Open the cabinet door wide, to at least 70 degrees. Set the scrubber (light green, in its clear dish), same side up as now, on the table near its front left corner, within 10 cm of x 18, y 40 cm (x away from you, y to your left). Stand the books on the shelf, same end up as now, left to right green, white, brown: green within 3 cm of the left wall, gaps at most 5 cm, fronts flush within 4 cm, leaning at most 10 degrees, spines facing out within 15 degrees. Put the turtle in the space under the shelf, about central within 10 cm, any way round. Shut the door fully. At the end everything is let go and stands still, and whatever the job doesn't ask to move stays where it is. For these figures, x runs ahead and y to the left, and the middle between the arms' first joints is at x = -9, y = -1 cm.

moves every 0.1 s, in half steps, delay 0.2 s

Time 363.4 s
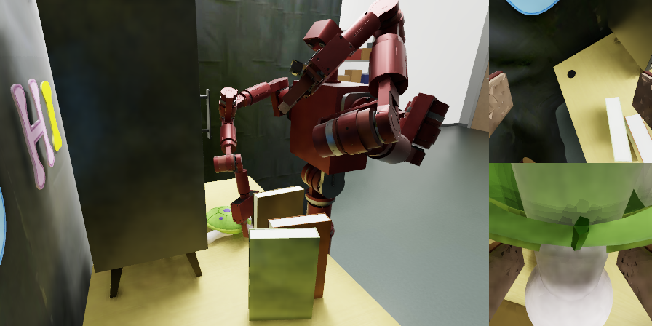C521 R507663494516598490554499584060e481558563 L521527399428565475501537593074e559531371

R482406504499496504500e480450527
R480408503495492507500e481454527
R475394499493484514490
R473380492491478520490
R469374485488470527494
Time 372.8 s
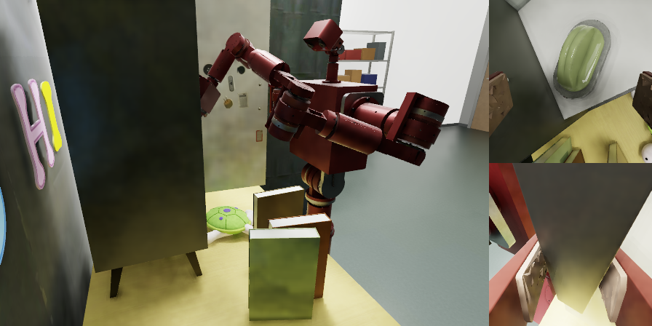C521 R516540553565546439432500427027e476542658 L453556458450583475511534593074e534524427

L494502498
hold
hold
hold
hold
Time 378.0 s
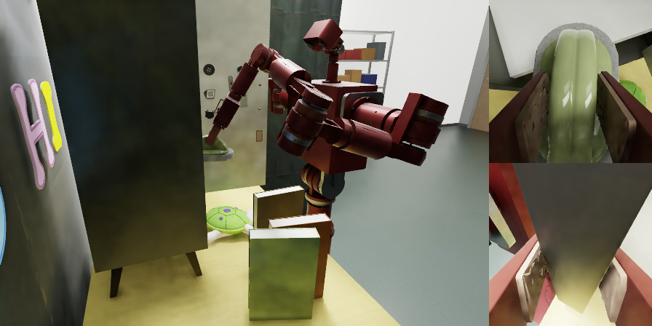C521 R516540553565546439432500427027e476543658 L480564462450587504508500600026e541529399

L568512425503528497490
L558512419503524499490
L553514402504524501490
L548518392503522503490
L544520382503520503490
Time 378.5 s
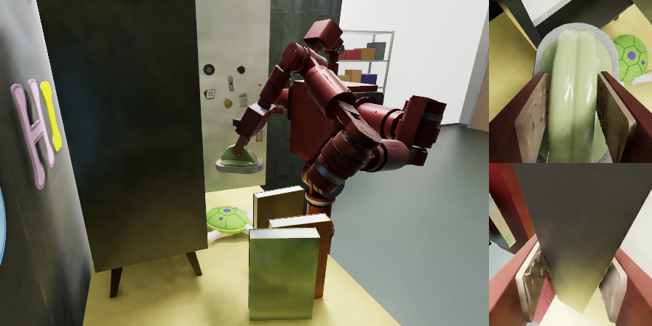C521 R516540553565546439432500427027e476543658 L499567440455587521538497593026e558542373

L540522378503518503490
L539524378505516504490e602568450
L539528376504516506490e602566461
L540532380504516506490
L539534382504516506490
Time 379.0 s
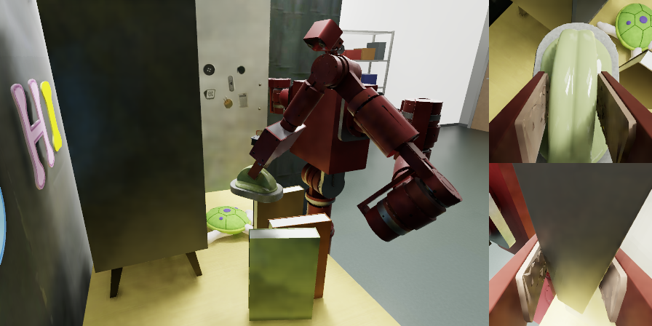C521 R516540553565546439432500427027e476543658 L510573408456584531556499583026e584558356

L543544384504516506490
L547552389504518506490
L552566404504520506490
L558578413505520504490
L564594441504524501490
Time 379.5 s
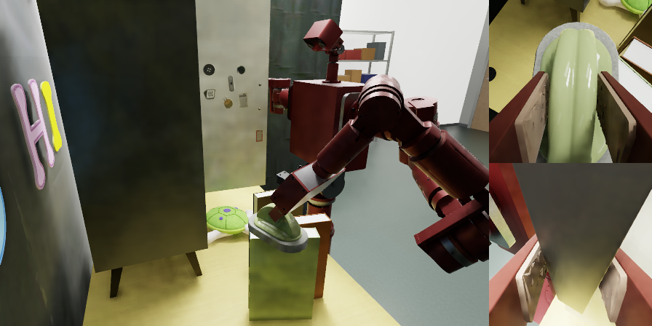C521 R516540553565546439432500427027e476543658 L523587376458580543572501569026e611569352

L570602466502530501490
L583604484500532496490
L591596497496534494490
L597592510494536493490
L597586521492538493490e547508511
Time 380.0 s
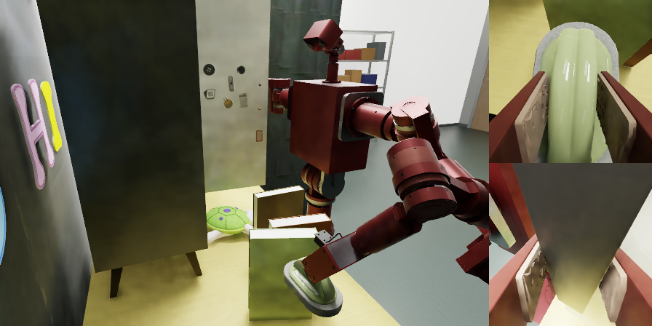C521 R516540553565546439432500427027e476543658 L544613369473581553590501544026e627573354

L595588537494540493490e542510513
L588590550496540492490
L563592566498536495490
L543594580501532498490
L521592576502522501490
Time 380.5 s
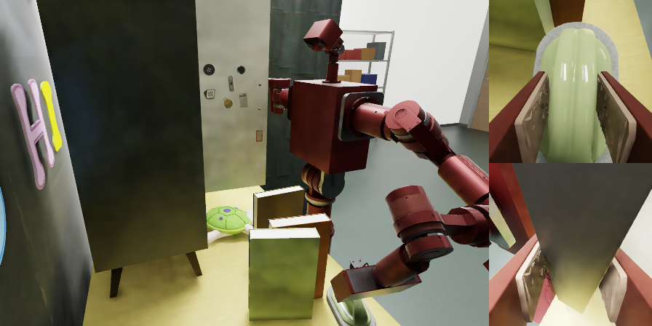C521 R516540553565546439432500427027e476543658 L564634380494584554599498513026e636576357

L503584561503514503490
L501566539501508503490
L502552522
L501538513
L502530511
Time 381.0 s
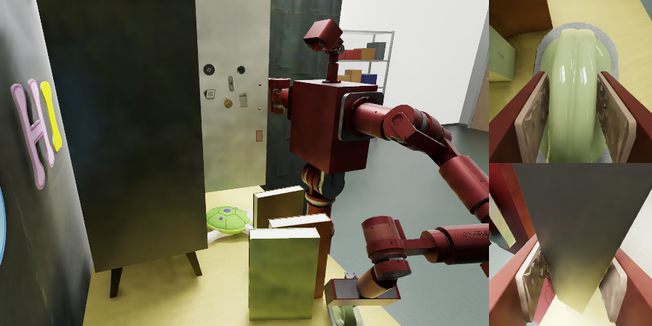C521 R516540553565546439432500427027e476543658 L566655394500583555600500500026e636583360

L502516505502500501529
L501504503503500499529
L500500500500500500517
hold
hold
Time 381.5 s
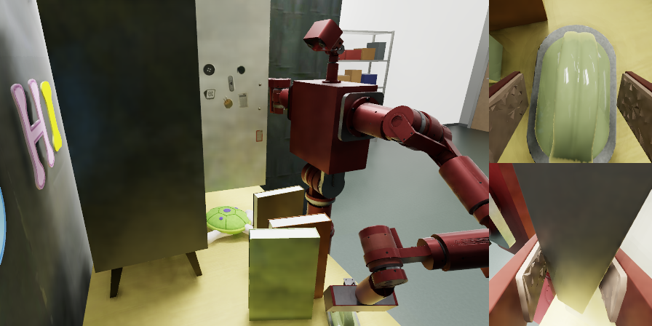C521 R516540553565546439432500427027e476543658 L567658395500583556600500500054e636584360

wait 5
L500482496
L500464489
L501440481
L499418474
L501420479505494504510
L502434490512488507510
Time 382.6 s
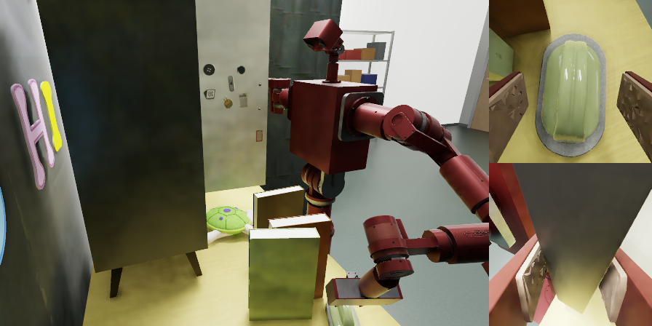C521 R516540553565546439432500427027e476543658 L567646391500583556600500500054e639580359

L503460503522478510507
L502484518529472515505
L507504528532462516500
L510516538538454518500
L516524544536452518500
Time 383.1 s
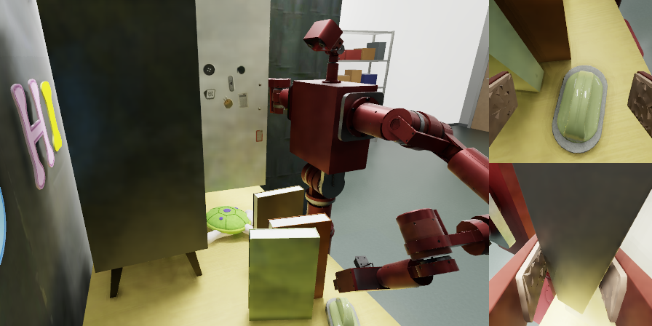C521 R516540553565546439432500427027e476543658 L566636394476567570597511524068e651572361

L509518546533450521500
L510516548531446520500e597542585
L510512548528444521500e604562617
L512510549524444522500
L510506548523442519500
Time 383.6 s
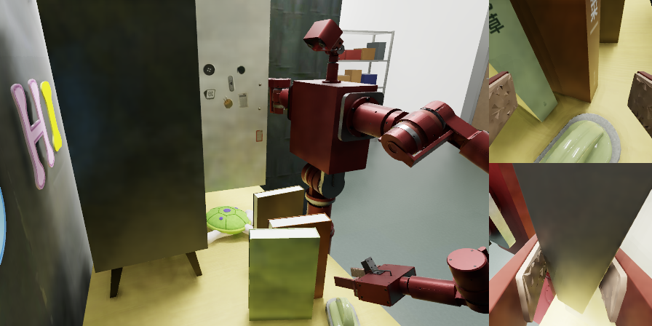C521 R516540553565546439432500427027e476543658 L567640406427534559567516573068e675575385

L511504545519440518500
L511502547517438517500e555546714
L509502546519438513500
L504504546517438511500
L495506543514442509500
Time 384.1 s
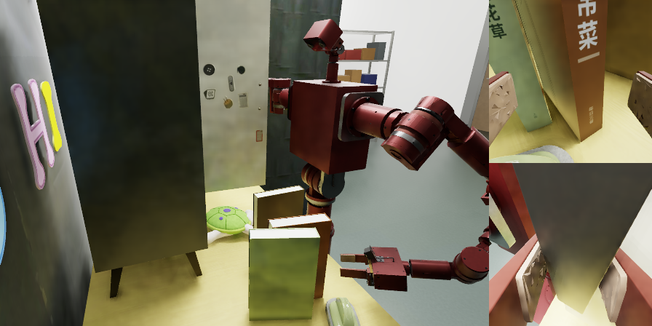C521 R516540553565546439432500427027e476543658 L568640418403515519521510597068e688586427

L488504538514446507500e449500696
L485502529511462504500
L487500519506478502500
L493500508504488501500
hold
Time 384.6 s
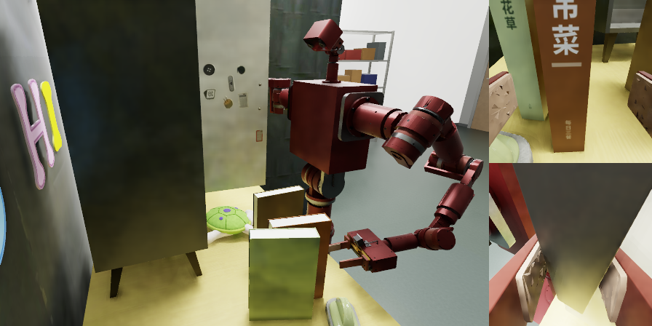C521 R516540553565546439432500427027e476543658 L566641426403509480480500598068e682587468

hold
hold
L488504491500502500500
L474506484500506500500
L456510480
L443514481
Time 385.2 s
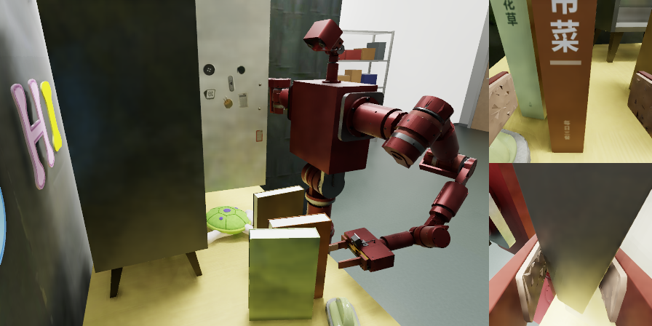C521 R516540553565546439432500427027e476543658 L564642425403510480479499598068e680590470

L447510487
L452508491
L466508494
L474506495
L488502498499500502460
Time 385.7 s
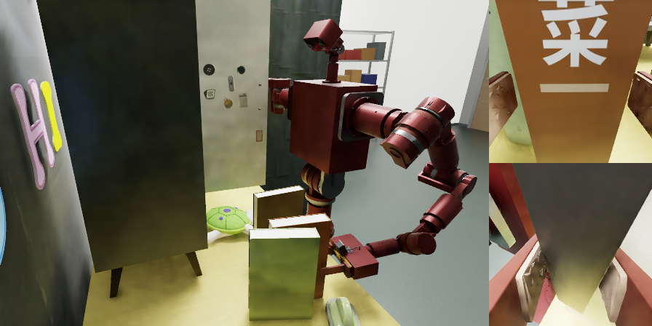C521 R516540553565546439432500427027e476543658 L551644421402509480480500598068e677599463

L496500499499500502460
L500500500500500500460
L500500500500500500460
L500500500500500500460
L500498500500500500460
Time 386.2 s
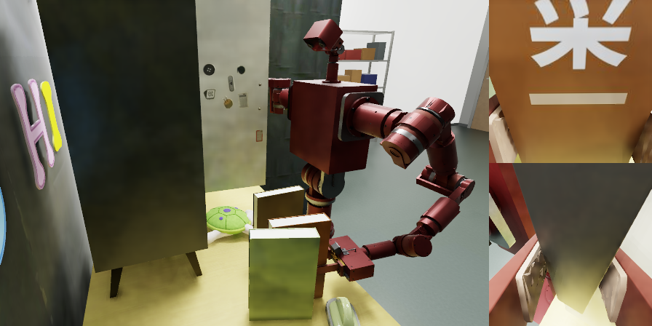C521 R516540553565546439432500427027e476543658 L549645421402508480480500598042e675601463

L499492515
L496484528
L497480531
L499482527
L498490516
L500498504
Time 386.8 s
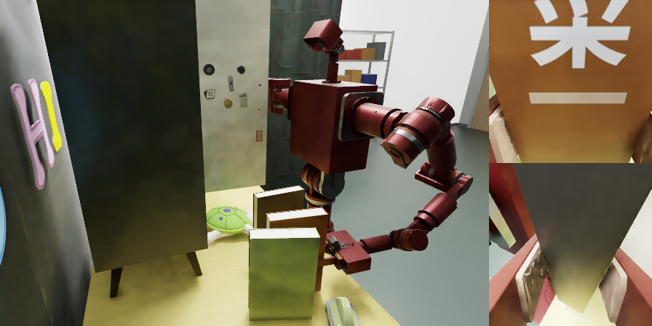C521 R516540553565546439432500427027e476543658 L548642427402509480480500598042e676599465

hold
hold
L504482506500510504490
L509466510499520508490
L520446509498536510490
L529426508499550515490
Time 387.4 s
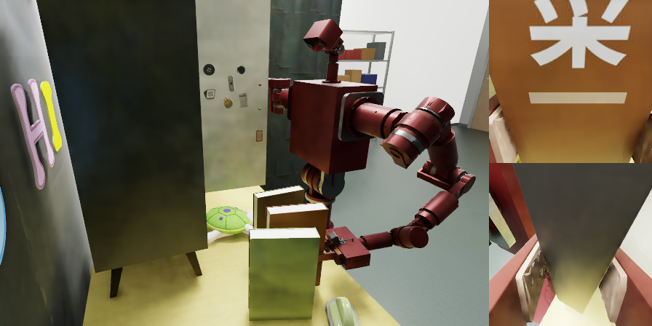C521 R516540553565546439432500427027e476543658 L550636429400504491491499600042e680596452

L536424496498560510490
L537428486500564506490
L534424478497566503490
L529416474496566500490
L517402476495562496490
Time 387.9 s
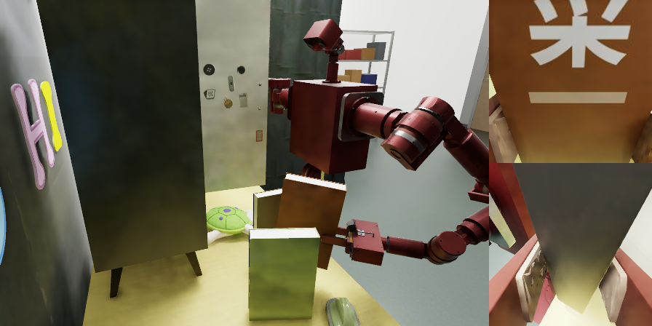C521 R516540553565546439432500427027e476543658 L560616427411498546546499589042e684586410

L510388478496560494490e441438353
L499382485495552496490e435452382
L488378491494542498490
L473380503496532499490
L460384509498522499490e428494440
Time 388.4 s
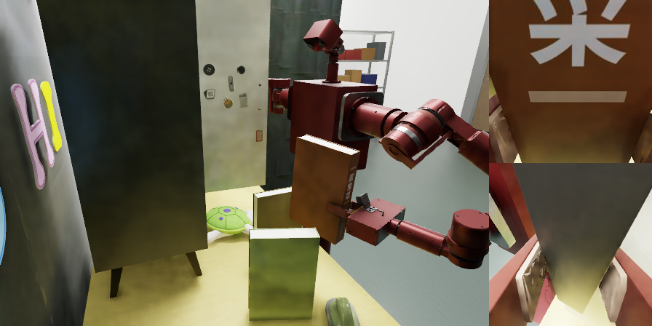C521 R516540553565546439432500427027e476543658 L559585423443503582582497557042e669574375

L435396514497514501490e416526450
L415408518497506508490
L401422521495500507490
L391434524495496507490
L389438529494494504490e363540473
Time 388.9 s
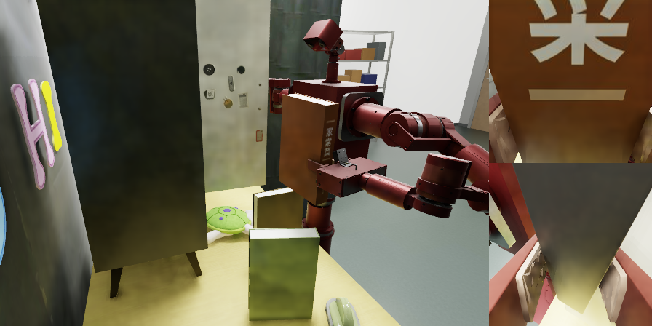C521 R516540553565546439432500427027e476543658 L539563428450504587587497550042e643574360

L393442535494494500490e361522479
L393440542493492502490
L396442545491492501490
L398440552490488498490
L400440557490486498490
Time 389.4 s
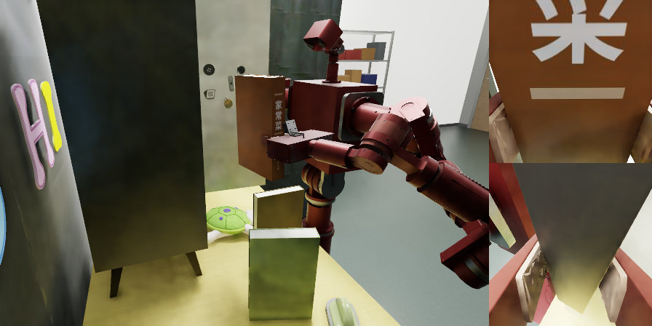C521 R516540553565546439432500427027e476543658 L510549438444510582582497557042e610572354

L403440560490482498490
L406444565489478496490
L411446574488472498490
L413450581488466498490e369426554
L413464592489454500490e339456590
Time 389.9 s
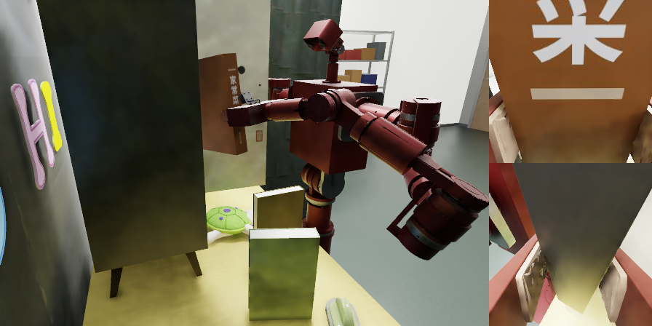C521 R516540553565546439432500427027e476543658 L486538452430520569570495572042e580555359

L413480596491444501490
L413500587494436504490e336470657
L418516578497438509490
L421538558498438510490
L426548556498438512490
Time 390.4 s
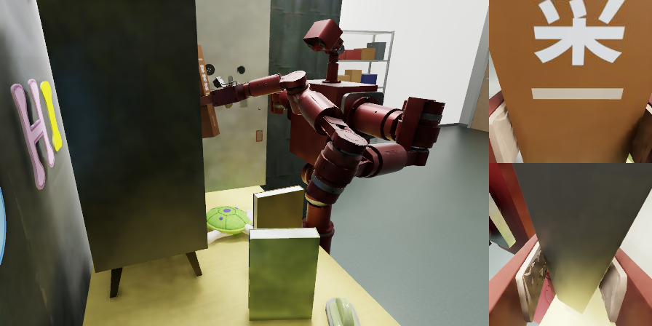C521 R516540553565546439432500427027e476543658 L460537474404522517518500598042e543544395

L429560548496440516490
L429570542496442518490
L437566521498458512490
L448556509500474506490
L456540492499488502490
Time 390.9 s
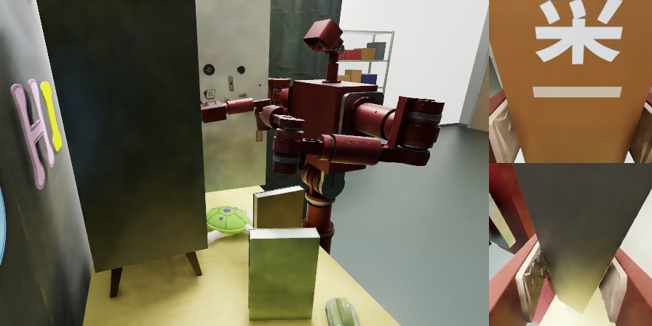C521 R516540553565546439432500427027e476543658 L443552484405510472472501596042e530547431

L464528487
L480524491
L493522495
L498512499500500500514e499496502
L500504500500500500514e499490502
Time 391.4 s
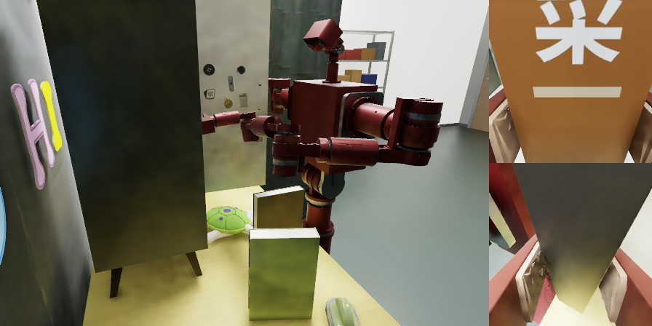C521 R516540553565546439432500427027e476543658 L435560480406509466466501594044e530551439

L500502500500500500508
hold
hold
hold
hold
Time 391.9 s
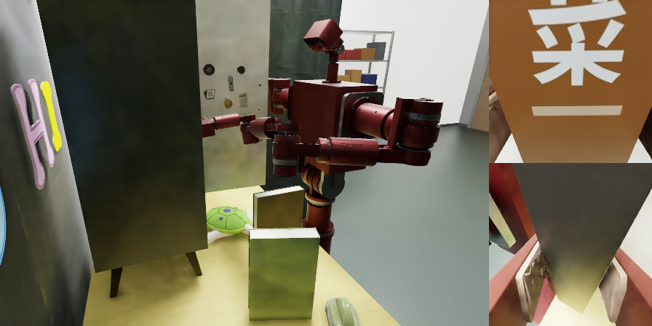C521 R516540553565546439432500427027e476543658 L435561480406510466466501594056e530551439

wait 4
L519498507
L538496514
L563494521
L582492526501502496500
L590496499508516479504
L592498470512530466500
L585500437517538459512
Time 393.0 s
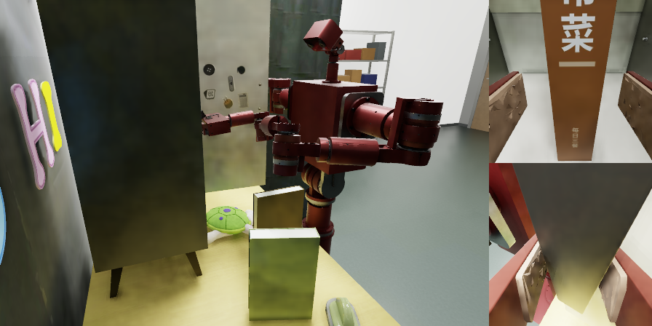C521 R516540553565546439432500427027e476543658 L453560485405517472472500596058e532551431

L580506416518542456511e538500322
L577512407518544462500e564524319
L573516399521542467500
L570522396520538473500
L561520397517532483500
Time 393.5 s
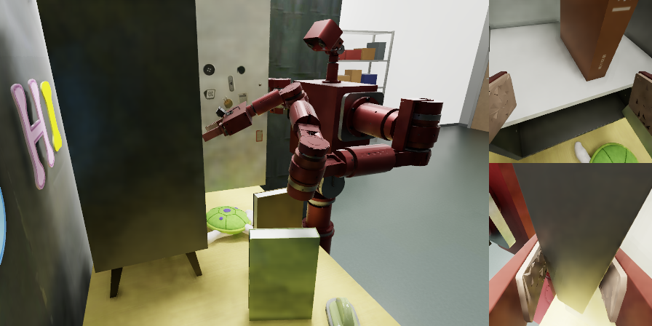C521 R516540553565546439432500427027e476543658 L476561461417553518513487598070e547557388

L564528400519532490500e634586392
L567532399519530494500e645592413
L570538402517524500500
L575540400518522504500
L582542404517518506500
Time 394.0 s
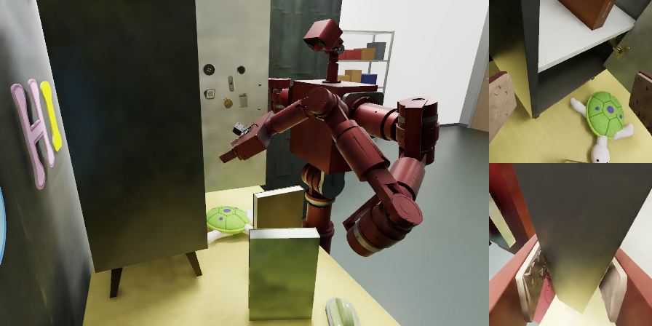C521 R516540553565546439432500427027e476543658 L495568435430551549541473587070e585575362

L585544408516512508500
L591548414514510514500e680544509
L595550422512506513500e671536527
L597550427510500514500
L601556433507498515500
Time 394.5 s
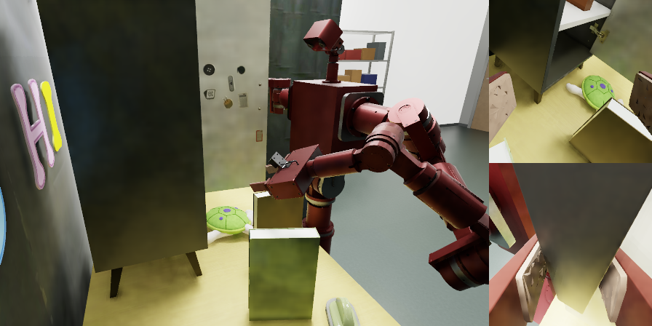C521 R516540553565546439432500427027e476543658 L519579412430535562555471578070e630588363

L602564442505492515500
L602568450505490517500
L602582461502484518500
L596590471502476518500
L580604487498470516500
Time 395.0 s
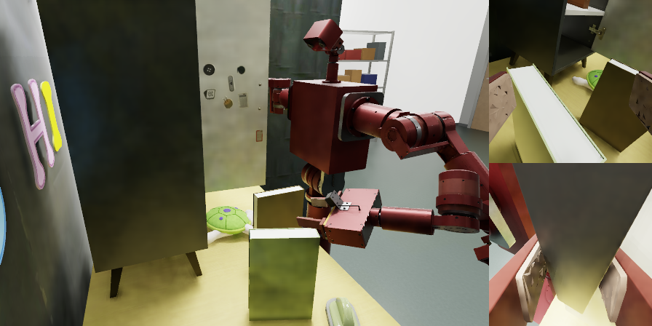C521 R516540553565546439432500427027e476543658 L544596398419520555551480584070e662599390

L562612499496466518500
L544622514493458514500e510558717
L526622527491454512500e480542721
L513614535488456508500
L502604541492456505500
